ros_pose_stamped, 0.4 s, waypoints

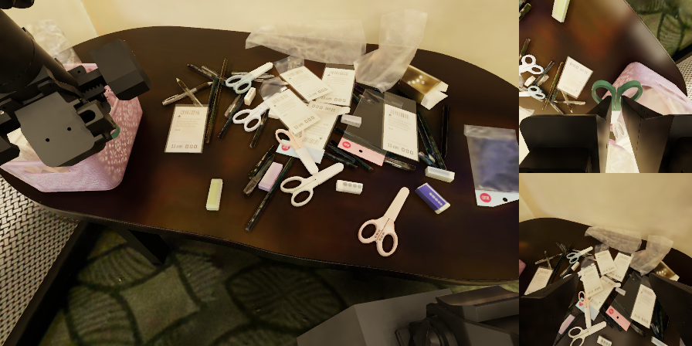R 352 -224 274, 76 2 -65, 3 -100 0, 85. L 312 151 142, 34 -1 -94, -38 91 -15, 9. Camera 29 -26 405, 56 -8 -83, -15 -99 0
right_pose: {position: {x: 0.3525, y: -0.2244, z: 0.2739}, orientation: {x: -0.909, y: -0.011, z: -0.417, w: 0.007}}
right_gripper: {position: 0.0851}
left_pose: {position: {x: 0.3116, y: 0.1508, z: 0.1420}, orientation: {x: -0.204, y: 0.964, z: -0.042, w: 0.168}}
left_gripper: {position: 0.0085}

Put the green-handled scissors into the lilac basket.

right_pose: {position: {x: 0.3525, y: -0.2243, z: 0.2739}, orientation: {x: -0.909, y: -0.011, z: -0.418, w: 0.008}}
left_pose: {position: {x: 0.3224, y: 0.1594, z: 0.1435}, orientation: {x: -0.326, y: 0.942, z: -0.036, w: 0.071}}
left_gripper: {position: 0.0000}
